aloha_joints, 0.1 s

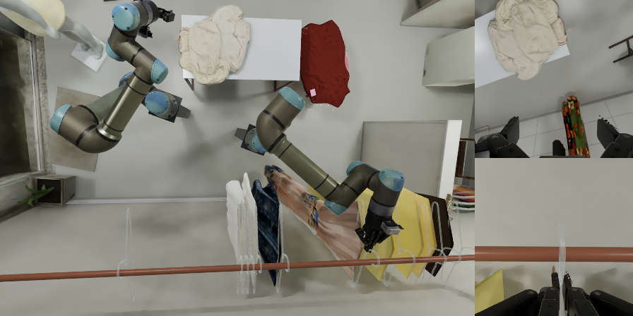R joints -21 -104 86 -139 -137 198, -233 -721 1074, -91 -32 -27, -33 94 0, 7. L joints 72 -127 111 -104 -82 -14, 374 355 785, 51 -2 -86, 3 100 -1, 88. Camera 4 -11 1910, -10 -14 -99, 35 -93 9
[1.250, -2.225, 1.942, -1.820, -1.437, -0.242, 1.00, -0.371, -1.816, 1.493, -2.422, -2.389, 3.454, 0.08]

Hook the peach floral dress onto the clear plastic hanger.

[1.250, -2.225, 1.942, -1.820, -1.437, -0.242, 1.00, -0.283, -1.844, 1.498, -2.362, -2.471, 3.510, 0.00]
